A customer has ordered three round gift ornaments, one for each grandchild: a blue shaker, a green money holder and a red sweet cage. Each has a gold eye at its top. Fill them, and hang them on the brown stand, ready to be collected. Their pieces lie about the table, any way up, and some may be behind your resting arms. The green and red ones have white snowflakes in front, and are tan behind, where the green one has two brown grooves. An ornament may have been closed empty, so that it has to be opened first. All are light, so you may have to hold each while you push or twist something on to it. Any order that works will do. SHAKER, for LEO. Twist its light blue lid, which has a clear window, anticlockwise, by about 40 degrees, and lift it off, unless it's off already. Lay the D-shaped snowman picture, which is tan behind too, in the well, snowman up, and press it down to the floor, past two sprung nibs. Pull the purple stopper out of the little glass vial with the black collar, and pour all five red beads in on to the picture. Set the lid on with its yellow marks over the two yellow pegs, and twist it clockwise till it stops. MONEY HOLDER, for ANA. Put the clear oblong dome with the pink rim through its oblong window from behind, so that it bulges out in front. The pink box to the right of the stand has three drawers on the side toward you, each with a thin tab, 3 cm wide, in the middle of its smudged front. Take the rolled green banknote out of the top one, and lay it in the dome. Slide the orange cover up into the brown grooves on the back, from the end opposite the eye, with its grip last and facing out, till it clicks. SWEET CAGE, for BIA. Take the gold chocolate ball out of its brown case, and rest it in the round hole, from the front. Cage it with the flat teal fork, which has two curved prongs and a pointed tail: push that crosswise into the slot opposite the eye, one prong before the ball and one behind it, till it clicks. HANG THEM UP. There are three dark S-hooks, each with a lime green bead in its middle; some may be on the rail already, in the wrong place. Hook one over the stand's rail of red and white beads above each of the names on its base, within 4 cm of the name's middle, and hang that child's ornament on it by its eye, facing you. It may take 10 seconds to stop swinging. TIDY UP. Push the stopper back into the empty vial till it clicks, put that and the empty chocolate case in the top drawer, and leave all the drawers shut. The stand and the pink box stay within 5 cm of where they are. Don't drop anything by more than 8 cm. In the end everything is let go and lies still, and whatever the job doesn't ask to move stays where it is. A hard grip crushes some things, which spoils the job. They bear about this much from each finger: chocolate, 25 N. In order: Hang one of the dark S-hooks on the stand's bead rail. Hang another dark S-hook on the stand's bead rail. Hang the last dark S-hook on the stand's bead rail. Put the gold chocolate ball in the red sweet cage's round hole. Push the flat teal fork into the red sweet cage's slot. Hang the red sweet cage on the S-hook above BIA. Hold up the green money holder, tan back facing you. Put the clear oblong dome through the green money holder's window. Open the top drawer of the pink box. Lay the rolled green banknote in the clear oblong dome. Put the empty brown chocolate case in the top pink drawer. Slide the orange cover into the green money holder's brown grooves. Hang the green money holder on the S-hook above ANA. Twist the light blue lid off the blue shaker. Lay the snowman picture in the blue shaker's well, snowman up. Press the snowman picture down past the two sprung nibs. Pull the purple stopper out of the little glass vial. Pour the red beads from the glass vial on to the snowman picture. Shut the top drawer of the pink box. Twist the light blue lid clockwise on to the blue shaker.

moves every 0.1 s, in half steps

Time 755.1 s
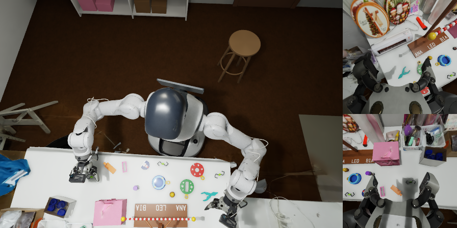C571 R383773244498558418400500502121e374788353 L552771200460560431414501550121e617783289

R494514502501490504460 L483516519502508495460
R489526504502480510460 L465532538507516489460
R484534504502480510460e500494534 L457540547509518488460e521470518
R485534505502480510460e497484539 L459540547507518489460e527458522
R480540509505480513461 L462544548508518487460
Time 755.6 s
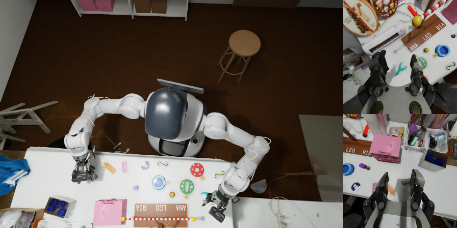C571 R381779244507558419402490484054e374788359 L543778210457567439422505562053e620778292

R481538507505482513476 L461542546508518487476
R482536504503484514491e501494521 L459540547508518487491e518450508
R482536504501482515500e500492523 L457538547507518489500e520434510
R481540507502482516500 L464540547508518487500
R481538507502484516500 L462542548508518487500
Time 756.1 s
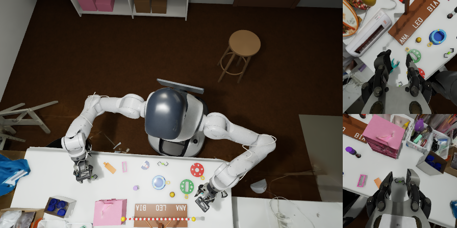C571 R376788246512561422409476467037e375788363 L533789222455575452434508574036e623768293

R483536506502484516500 L461538546506518487500
R482536504502484516500 L459536545507518489500e485510469
R482536504502484516500 L457534545507520489500e478520463
R485536505502484516500 L457536547507520489500
R485536505502484516500 L456536548507520489500
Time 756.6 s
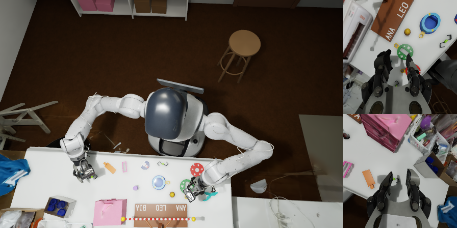C571 R372796247514564424421461453037e376790364 L523799234458583464448510585036e618771285

R487536505502486516500e500494513 L456536548507518489500
R487534505502486518500e498488513 L453534547507518489500e470508458
R484536508505484519500 L454534549507520489500e472496459
R483532506502486518500 L459536547507520489500
R487532505502486518500 L457538547507520489500
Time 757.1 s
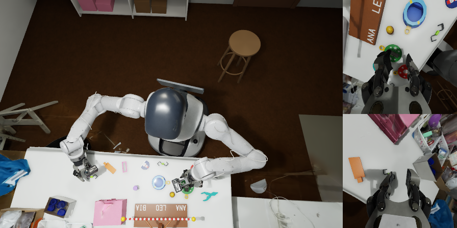C571 R368805248512568428436449442037e376790366 L512808246462589476464509593036e610775274

R491530503502486518500e495482510 L457536547507518489500
R489530504504486518500e484450521 L456536548509518488500e458494455
R484534510507486521500 L457538547509520488500e457484456
R484534508507486521500 L461536544507520489500
R488532507511484517500e483442506 L461536546507518489500
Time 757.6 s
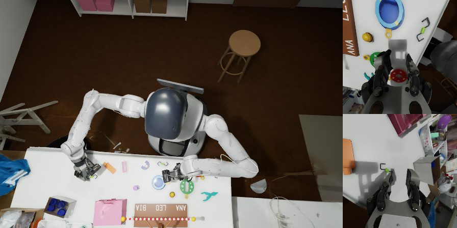C571 R365812249510572431454442433037e374782368 L501818258468594488480505598036e597777263

R486532507512484517500e482436498 L459538547506518487500e443488459
R484530508513484519500 L461538546506520487500e439486460
R488528507516484514500 L461536544507520489500
R491524505518486508500 L464534541507516489500
R487516505516490509500 L470530534505514490500e446484473
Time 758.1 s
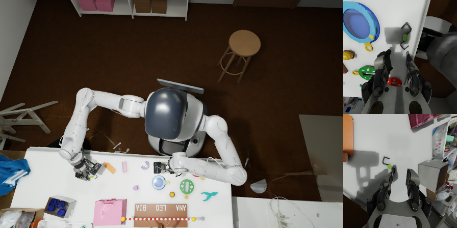C571 R363818250511581442471447421037e370766365 L491827269476597499496500600036e583776255

R489512504513490508500 L476524528504512492500e456474478
R493508505508494505500 L488512513502506495500
R491514505517490505500e499426462 L495504504
R491520505529484504500 Le499466492
R484520508537482508500 Le498456490
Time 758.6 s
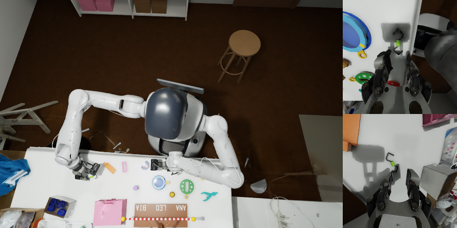C571 R361821251514589457481460410037e370747354 L488830273479598502501498600036e578771252

R488520507536482506500 L504500492
R489518504534484505500e532424395 L503500497
R492516503529486504500e537436397 Le500462494
R489512504524488506500 Le497448492
R489512504523488505500 L502500495
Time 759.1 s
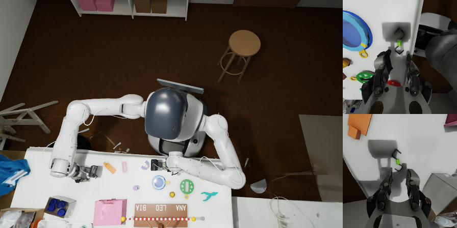C571 R360825253516597483494483402037e377732332 L489830272479598501501499600036e578764251

R491514505527488503500e540484411
R494514502524488502500e547486411 Le497460497
R492508501515492505500 Le497460497
R492506501504498505500 L501498496
hold
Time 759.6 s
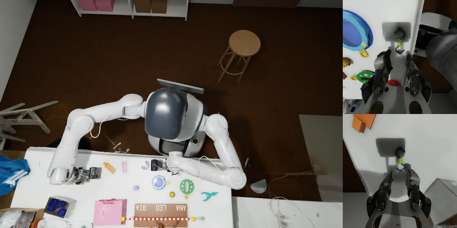C571 R358826253515599496501496400037e383730319 L489830272479598501501499600036e578760250

hold
hold
hold
hold
hold
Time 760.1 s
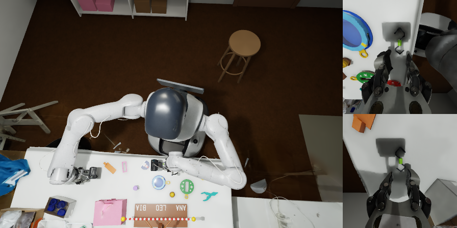C571 R358827253516599496501496400037e383730319 L489830272479598501500499600036e577760250

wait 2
R501518496502498499500 L496520499
R501536491504498499500 L491538499
R504538494 L494540502
R505530496e519502465 L499530503e488496496
R501518497e525494468 L501518502e490486497
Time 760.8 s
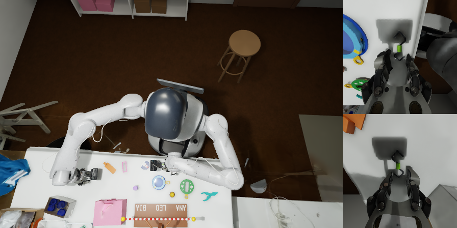C571 R359833252517598496501496400037e385733314 L487837272479598501500499600036e575761250

R495510504504498505500 L501510497
R499506503503498503463 L499504498497500499463
R501506502503500501463 L502504499499500498463
R501506502502500499474 L503504503500500500474
R501504502500500500474 L503504503500500500474
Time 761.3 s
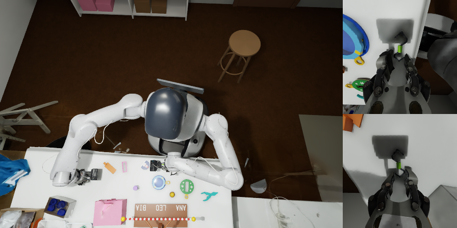C571 R359834252516599497501497400026e387732312 L487837271479598500500500600026e574759249

R501504504500498500474 L504504505501500497474
R501464504 L503464503
R501426504 L503422503
R498438494e525464498 L494438496
R498476494e519482489 L496478495
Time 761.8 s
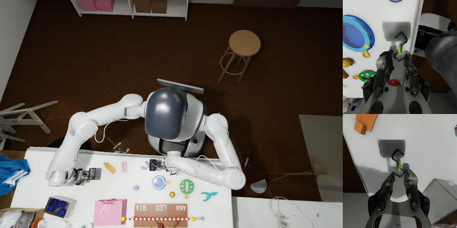C571 R359825252517599497502497400026e389727313 L487828272480598501500499600026e575755250

R496496501
hold
hold
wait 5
L507484478497498516490
L513468455496494531490
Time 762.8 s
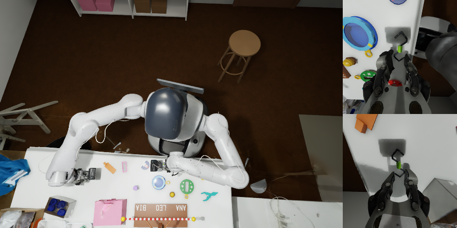C571 R359824252516599497502497400026e390727312 L488825269472596499500500600026e581755252

L519464446498492535490
L520464448498492535490
L521464446498492537490
L523466445498492537490
L523466445498490535490
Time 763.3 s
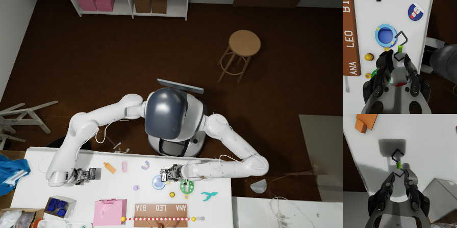C571 R359824252516599497502497400026e390727312 L492815255442581495494502600026e607757268

L523466445497490533490
L523466445498490535490
L524466442498490535490
L524468442497490533490
L524466442498492535490
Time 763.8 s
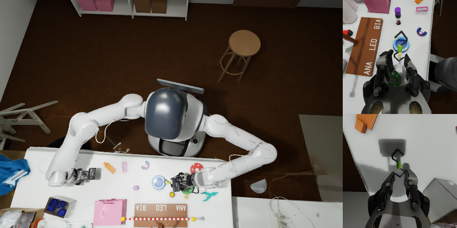C571 R359824252516599497502497400026e390727312 L496804242419557489488502599026e619757283

L524468442500492534490
L525470440499490532490
L524470442497492533490
L525470444498492535490
L525472444500492534490
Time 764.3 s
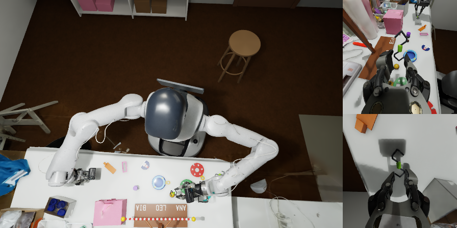C571 R359824252516599497502497400026e390727312 L501793228405527483482499598026e622757288

L523472445499492532490
L522470443499492532490
L522470448500494534490
L523472445500492534490
L521474446500492534490
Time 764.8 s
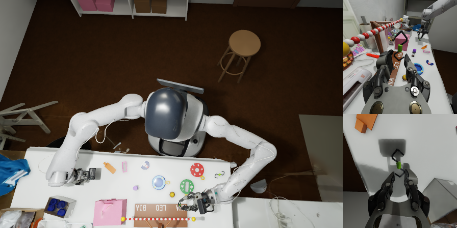C571 R359824252516599497502497400026e390727312 L506782214403494476477494597026e620760285

L519472446497494533490
L519472446497494533490
L512486468499496520490e489524487
L503502490e497516499
L502504499
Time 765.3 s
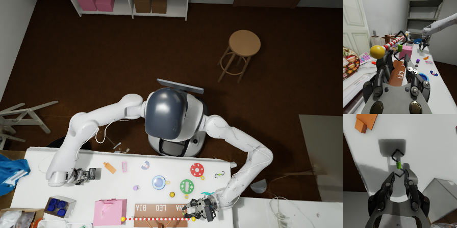C571 R359824252516599497502497400026e390727312 L509777206406476474475491596026e617764281

L500504500
hold
hold
L498506494501498497490
L495510491502498495490
L495508487
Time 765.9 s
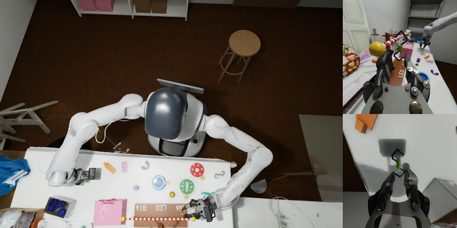C571 R359824252516599497502497400026e390727312 L509779205406479473474491596026e617765280

L498506484
L500506483
L500504483
L500504483
L500506483
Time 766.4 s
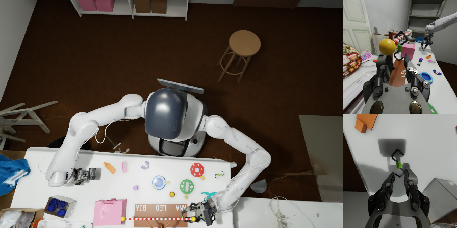C571 R359824252516599497502497400026e390727312 L509781200406479473474491596026e615766278

L500508489
L500508494
L499508498
L499508498
L500506500500500500516
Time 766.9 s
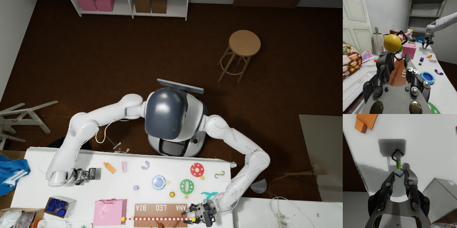C571 R359824252516599497502497400026e390727312 L509782199406479473474491596027e614767276

L500504500500500500516
L500502500500500500513
hold
hold
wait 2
L515504505
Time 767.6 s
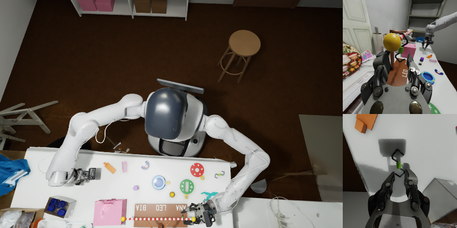C571 R359824252516599497502497400026e390727312 L509782199406479473474491596041e614767277

L528508507
L530510506
L517506505
L514504503
L515502505
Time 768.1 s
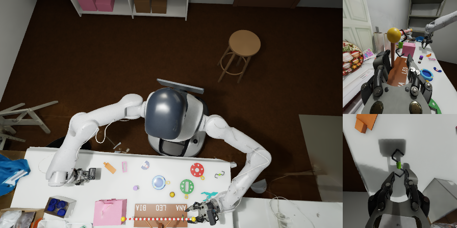C571 R359824252516599497502497400026e390727312 L514784201406479473474491596041e616766279

L515504505
L512504504
L512504504
L514502503
L514502503
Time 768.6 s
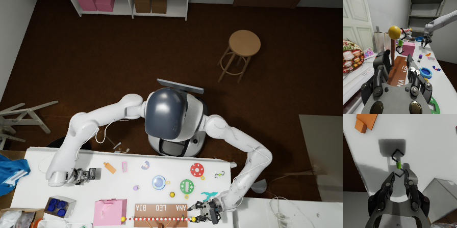C571 R359824252516599497502497400026e390727312 L517784202406479473474491596041e617765281

L507502502
hold
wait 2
R525488487496506489490 L521516518505498485495
R551476475493510475490 L541530536509498471495
R539480479493508481490 L538518529507498478500
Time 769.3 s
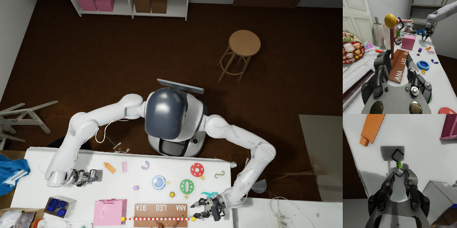C571 R364822250525597494498495400026e389727312 L522789205405490472472491596037e621762286

R537482480493508481490e513492489 L534516528508498480500
R553476475491510474490e517492488 L541526538509500471500
R534484483495508485490 L535518528505498479500
R537484485496508482490 L535516526505498479500
R551476477492510473490 L541526538509500471500
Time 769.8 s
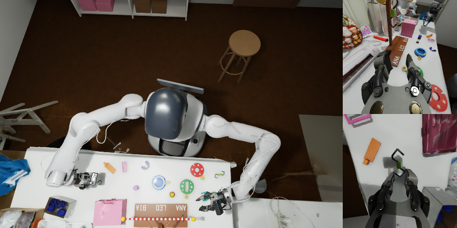C571 R377816243543589484487489401026e391725311 L532796214406516471469490595036e626755298

R539480479493508479490e511496490 L535514526505498479500
R540480481493508479490e517492488 L533514526507498478500
R549478478494508477490 L541526536509498471500
R539486484496506482490 L533514526505498479500
R543482483493508481490 L532516529507498478500
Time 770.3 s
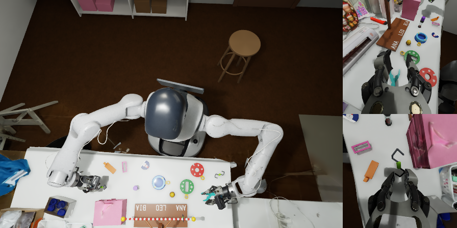C571 R388810237558577474477485404026e392725310 L542803222412538471465491593036e628749309

R553476477491512474490 L541526538509500471500
R541480483494508479490e510496492 L534518528505500479500
R541482483495506481490e513496489 L533518526505498479500
R551480477494508477490 L543526538509498471500
R541486483495506481490 L534518528507498478500e495472523
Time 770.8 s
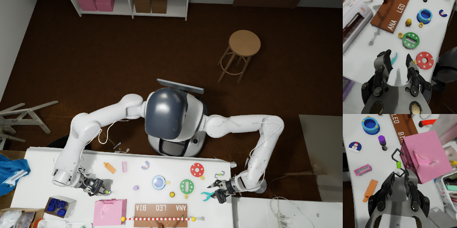C571 R400804231570561464466484407026e393724310 L553809231424559474462492592036e628744318

R541482483493508481490 L532518529507498478500e494470519
R553476475491512474490 L541530538511498471500
R543482483494506479490 L534520528507500478500
R541482483495506481490 L532518529507500478500
R553476477492510473490e508498493 L543528538509498471500
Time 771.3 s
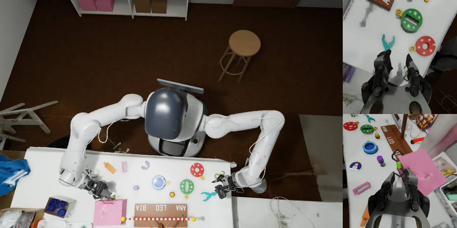C571 R411797225577543454455485412026e393724311 L563816239440577478460494591036e627739322

R543484484495506481490e510498492 L532520529505498479500
R543486484495506481490 L532520531507500478500
R553478477491510474490 L544528539511500471500
R543486484495506481490 L532520529507498478500
R543486484495506481490 L532520529507498478500
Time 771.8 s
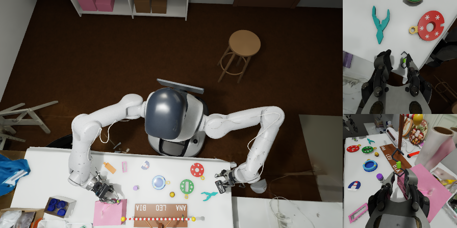C571 R422792219580524445446489416026e394724309 L572823247458589483457497590036e625734326

R553478477492510473490 L545528537511500471500
R546486486495506481490 L532520529507500478500
R545486484495506481490 L532520529507500478500e492476501
R554476474492510473490 L546528539510500469500e490474497
R548486485495506481490 L535522532509500478500
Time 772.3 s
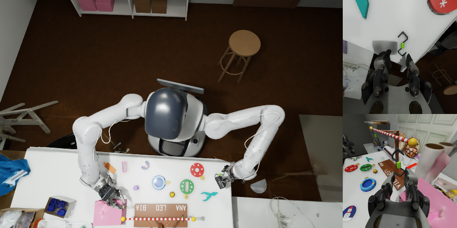C571 R434785213578503437437495422026e395726307 L583829256480598491456500590036e624730326

R545488488496504482490e492518495 L509506514502500493500
R544482482494506479490e491522493
R543482483494506477490
R524492491497504486490
R521496494498502490490
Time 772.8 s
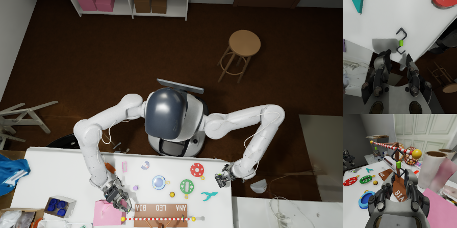C571 R442781209574489434433501426026e394729305 L584830257482598491456501590036e623729327

R523492492497504491490
R525492493497502491490
R521494494498502490490
R517496494499502492490
R516498496
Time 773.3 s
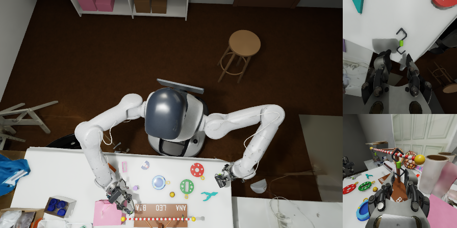C571 R447779207571482432431504427026e395731303 L584829257482598491456501590036e623729327

R513498495498502494490
R513498495498502494490e493514498
R514498497500500494490e492512501
R506496498
R502500499
